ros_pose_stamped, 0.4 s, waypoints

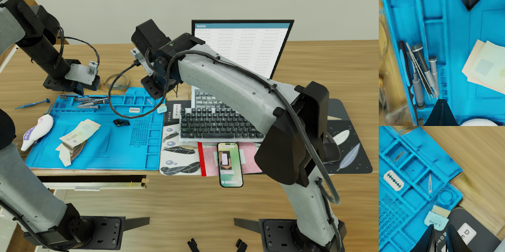R 412 114 128, 38 35 -85, 69 -73 1, 12. L 399 367 125, 1 0 -100, -100 7 -1, 0. Camera 55 0 564, 45 2 -89, 1 -100 -1
right_pose: {position: {x: 0.4120, y: 0.1135, z: 0.1281}, orientation: {x: -0.894, y: -0.358, z: -0.251, w: 0.097}}
right_gripper: {position: 0.0119}
left_pose: {position: {x: 0.3995, y: 0.3669, z: 0.1254}, orientation: {x: -0.683, y: 0.730, z: -0.003, w: 0.005}}
left_gripper: {position: 0.0000}

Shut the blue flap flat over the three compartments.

right_pose: {position: {x: 0.3322, y: -0.0120, z: 0.1677}, orientation: {x: -0.902, y: -0.367, z: -0.211, w: 0.082}}
right_gripper: {position: 0.0115}
left_pose: {position: {x: 0.5081, y: 0.2428, z: 0.0739}, orientation: {x: -0.678, y: 0.731, z: -0.050, w: 0.050}}
left_gripper: {position: 0.0005}
